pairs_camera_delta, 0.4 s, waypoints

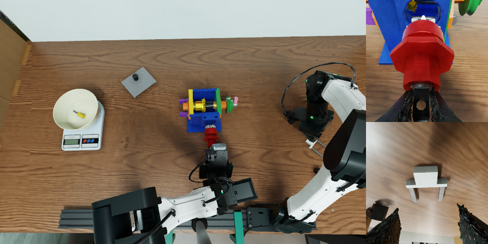R 473 44 750, 39 62 68, 68 -69 24, 48. L 100 100 715, -2 -65 76, 100 -3 -1, 11. Camera 799, -4 -34 -94

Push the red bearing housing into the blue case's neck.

R: rotation rx=-0.1 ry=+0.0 rz=+0.0 grip=-1 | L: position x=-1 y=-7 z=-4 rotation rx=+1.2 ry=+0.2 rz=-0.5 grip=-11
